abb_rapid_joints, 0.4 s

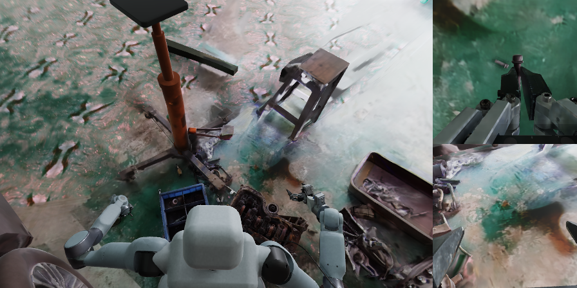R joints -101 43 69 106 35 -29 -40, 428 -456 396, 76 29 -58, 38 -93 3, 101. L joints 53 -20 17 -75 -133 20 -40, 323 578 93, 10 14 -98, 79 -61 0, 6. Camera -86 -3 1631, 54 1 -84, 3 -100 1
T_ROB_R: MoveAbsJ [-100.8,42.7,69.2,106.3,35.1,-28.9,-40.1], vmax, fine, tool0;
T_ROB_R: g_MoveTo 101.4;
T_ROB_L: MoveAbsJ [52.7,-19.6,17.5,-75.3,-133.0,20.4,-40.0], vmax, fine, tool0;
T_ROB_L: g_MoveTo 6.1;

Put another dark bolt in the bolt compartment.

T_ROB_L: MoveAbsJ [52.7,-19.6,17.4,-76.0,-133.0,20.4,-40.2], vmax, fine, tool0;
T_ROB_L: g_MoveTo 0.0;
